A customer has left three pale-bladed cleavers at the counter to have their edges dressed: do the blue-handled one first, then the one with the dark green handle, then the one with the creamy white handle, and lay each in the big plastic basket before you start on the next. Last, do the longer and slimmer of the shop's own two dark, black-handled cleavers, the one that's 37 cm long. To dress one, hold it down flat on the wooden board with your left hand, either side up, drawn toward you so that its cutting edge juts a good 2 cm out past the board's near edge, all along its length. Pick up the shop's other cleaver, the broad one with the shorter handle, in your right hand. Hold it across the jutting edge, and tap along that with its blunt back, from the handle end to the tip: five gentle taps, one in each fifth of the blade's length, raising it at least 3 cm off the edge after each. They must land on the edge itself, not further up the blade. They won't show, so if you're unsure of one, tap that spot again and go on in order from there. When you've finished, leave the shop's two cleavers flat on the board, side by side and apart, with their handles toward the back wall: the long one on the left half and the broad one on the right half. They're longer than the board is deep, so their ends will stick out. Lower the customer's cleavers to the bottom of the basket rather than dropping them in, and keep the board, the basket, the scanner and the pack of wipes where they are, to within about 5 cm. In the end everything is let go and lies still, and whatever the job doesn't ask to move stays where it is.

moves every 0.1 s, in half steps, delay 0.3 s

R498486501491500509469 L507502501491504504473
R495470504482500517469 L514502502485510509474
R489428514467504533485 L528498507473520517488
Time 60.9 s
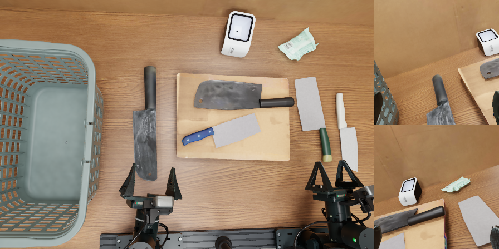C582 R614665242495507600594533502094 L495661239512504599595530487095

R485392525460510547500 L542478509469532523500
R480396542455518554500 L556476516462544527500
R482418557449526557500 L565478521460554527500
R478452572446536554500 L568480528463560524500
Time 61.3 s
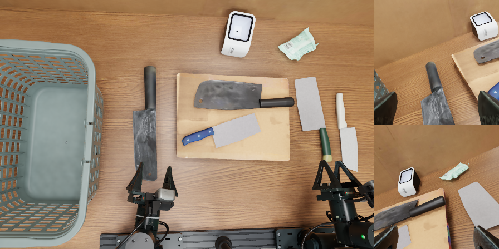C582 R613661242494525597591541495065 L497666239515521597593530479069

R474466582445542552500 L571482533465564519500
R467476590448548544500 L570486538468566512500
R465482596450552539500 L570490542469568505500
R456494600452556529500 L570498547472568497500
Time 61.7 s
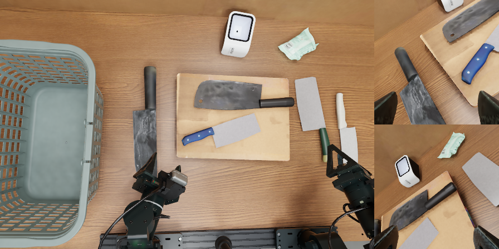C582 R608652251492557582576556468065 L504669243532553579581528448069

R450506602454560524500 L570504551476566491500
R446532598456562514500 L565504549483560486500
R444550594459564506500 L560504545487554482500
R443574582463564495500 L545492530497538484500
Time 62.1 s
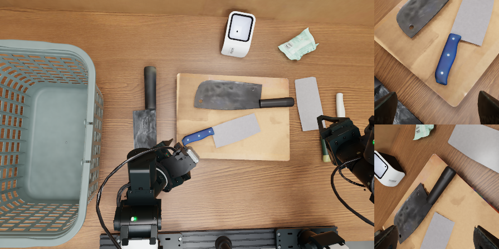C582 R601653266497583556556548432065 L513674250550573546560509421069

R441590573466566489500 L531480519508524488500
R447596553473560484500 L523470511511514490500
R456594543480556481500 L518472509509510491500
R477556526492540484500 L515474508507508492500
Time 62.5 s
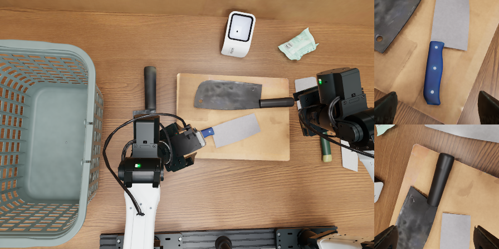C582 R590664279508596527533522408065 L519679255561575524542494409069

R491524519504524489500 L515478508506506493500
R503496512508514494500 L512482508506504495500
R504490509506508495500 L508492503
R504492509505504496500 L503496503
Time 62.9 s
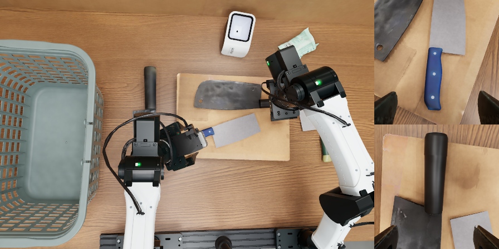C582 R583679285520598508512506401065 L520677256564573524539496408069

R503496507504502494500 L502496504
R504502505 L499498503
R503506501
R500506500
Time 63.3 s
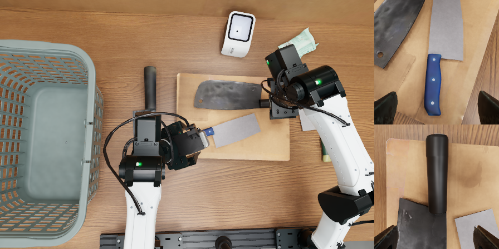C582 R583678286521597510507509401065 L522676256566572524537496407069

R497506499
R497504499
hold
hold
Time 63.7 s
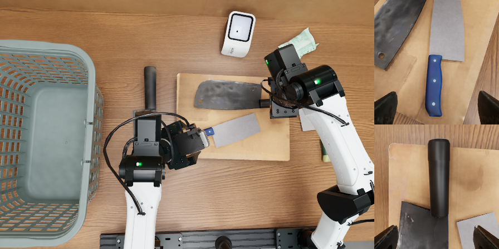C582 R584678286523597510507509401065 L522676256566571524537497407069

hold
R502520504493500499500 L507520506
R503540507486502498500 L514540511
R505570506483502497500 L528582509494502501500
R509590505483502497500 L538626500483500501500
R511584499489502501500 L535634490478498504500
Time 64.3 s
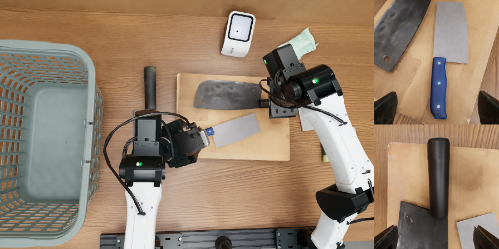C582 R583679286524597509507507401065 L522675259566570528537502407069

R512580497494500501500 L528618485478494504500
R515566493494500501500 L517592483482492504500
R516548492 L511578482482492504500
R514526498 L503560479482492504500
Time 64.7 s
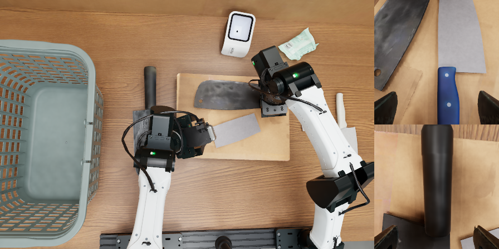C582 R583693287526596503508501400065 L529688263568569527533505406069

R512514497 L497544479483494506500
R508508498 L493534479485494505500
R506506499 L493532481486496504500
R507506497 L494532478486496504500
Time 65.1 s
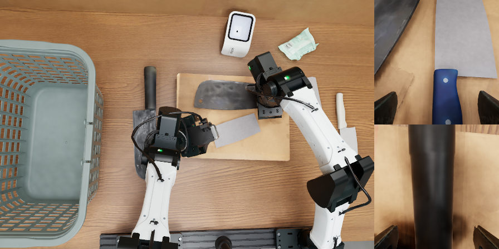C582 R584700287528596501507499400065 L532696264567569527534503406069

R505504497 L495532480486496504500
L493528481489496505500
L496518486493498503500
L498510492
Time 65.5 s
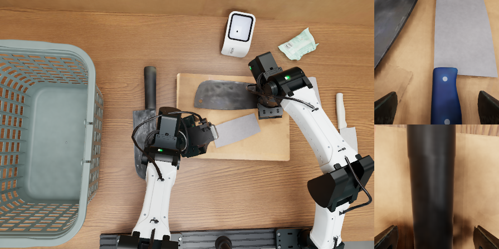C582 R585701286527596500507498400065 L532697263567570526535501406069

L500504496
hold
hold
hold
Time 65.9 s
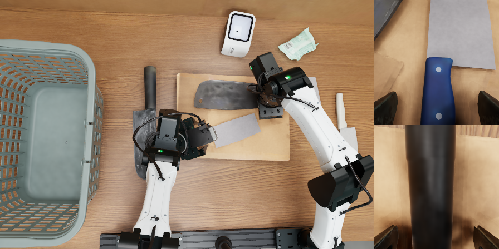C582 R585701286527596500507498400065 L531700261565572524536498407069

hold
R497498499501502502460 L500500500500500500460
R498498501501502502460 L500500500500500500460
R501498497500500500460 L500500500500500500460
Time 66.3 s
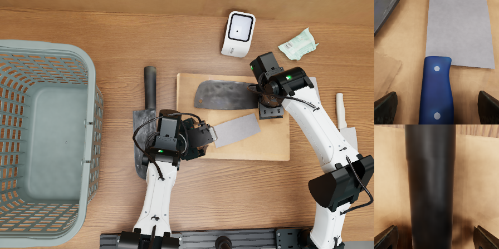C582 R585701286526596500507498400065 L531700261565572524536498407069

R501498497500500500469 L500500500500500500470
R501498497499500498470 L500500500500500500473
R500498500500500500470 L500500500500500500473
R500498500 L500500500500500500473
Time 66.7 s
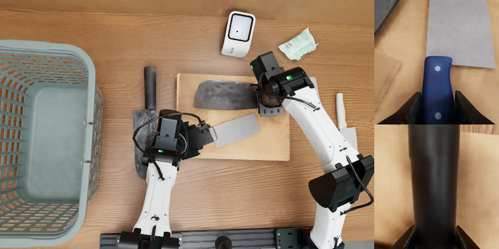C582 R585701287525597501507499400031 L531700261565572524536498407028

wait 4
R500464500 L500468500
R500428500 L500436500
R497400508504500505490 L495404504503502501490
R491388537518498509490 L494378520515504500490
R486420560528488536490 L477388522522518501490
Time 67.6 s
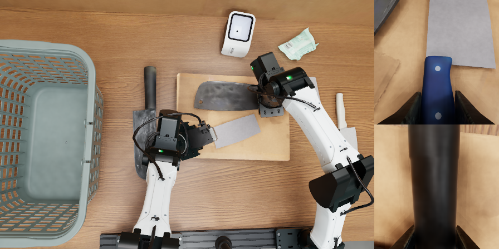C582 R585700284526597497507495400031 L531700259565573521536494407028

R483458572531478558490 L459408512527530501490
R485470568536468567490 L444436497525544497490
R483448554540458567490 L436450490526552490490
R473424550552450564490 L446476497531554481490
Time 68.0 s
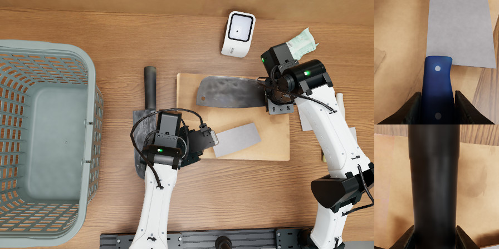C582 R584689288516599502509501400031 L528692253562578510534485407028

R460408547560444563490 L455504503532552474490
R458402537565442556490 L476520511529540478490
R459402530567442550490 L493522523529526482490
R458396513571442544490 L505514529528514485490
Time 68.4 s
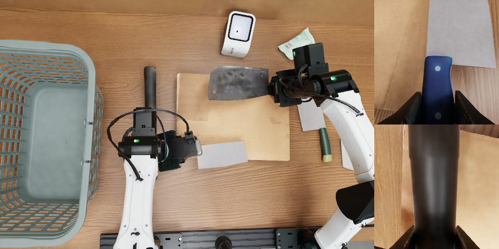C582 R586692298484596521519524405031 L517691247563578496514483403028

R453386502575442542490 L506512522517504485490
R434372476577436542490 L507504510509500487490
R416360457581432542490 L505494511508498488490
R396362432579430538490 L503488512508498490490
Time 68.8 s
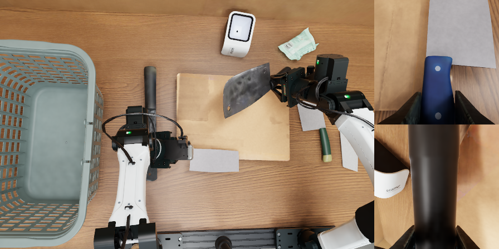C582 R584688303456579542531558424031 L514697247565576492500490400028

R382366412578428535490 L503486512508498490490
R377374401576438526490 L503486512507498490490
R371376397575446520490 L501486513507498490490
R391384407578466510490 L502486510507498490490
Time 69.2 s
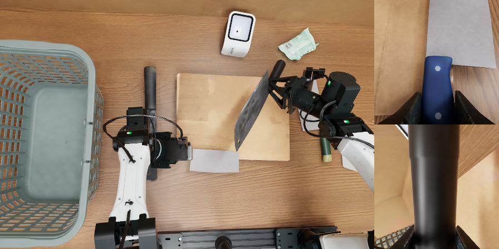C582 R576677297433552553535585461031 L515699247566575493499491400028

R415390425581482504490 L502488510506500493490
R447410452575498500490 L503490507504500494490
R470428474568510499490 L503494505
R488444497548512500490 L499496507
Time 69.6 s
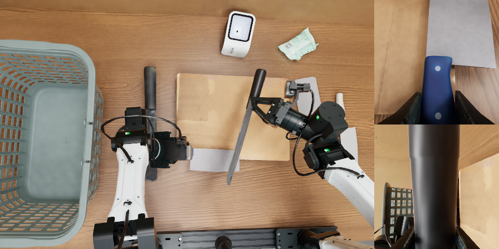C582 R558666281417526549533594506031 L515698248568573494499493400028

R495448509531510501490 L498498505
R497442512522506505490 L498498505
R493438510521504508490 L498498505
R492440506519502507490 L500498504
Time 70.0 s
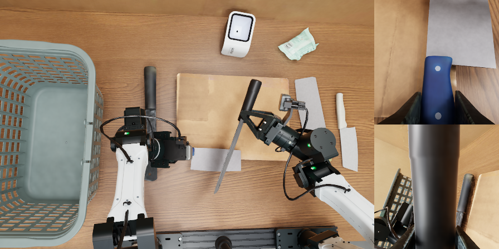C582 R553663275417515554536589529031 L515697248570572495499494400028

R489442505519500507490 L498498505
R491446504516500506490 L500498504
R492454506511500506490
R494464507509500505490
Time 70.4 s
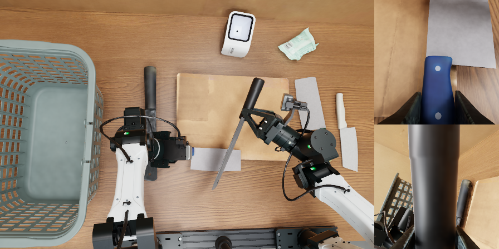C582 R553662276419514557537587531031 L515697248570572495499494400028

R496474506506500504490
R497484503
R499492503
R499496503
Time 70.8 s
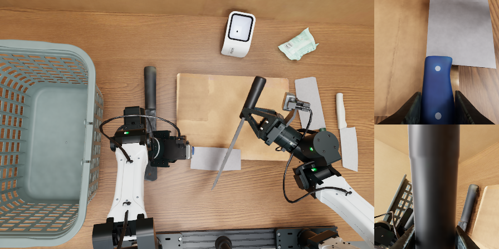C582 R552657276419509557535586536031 L515697249570572496499495400028

hold
hold
hold
hold
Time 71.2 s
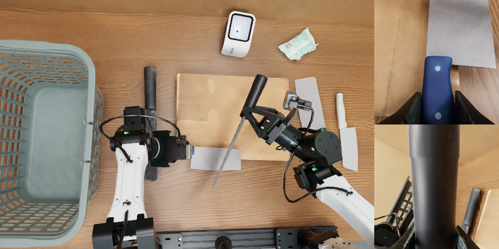C582 R552656276419508557535586538031 L515697249570572496499495400028

R471514500 L500510500
R443526500500498500490 L498518501499500503490
R428536502 L500528496
R434558509494502496490 L499536489
R453566513491506495490 L501528484
R464558517493508494490 L502522475492500502490
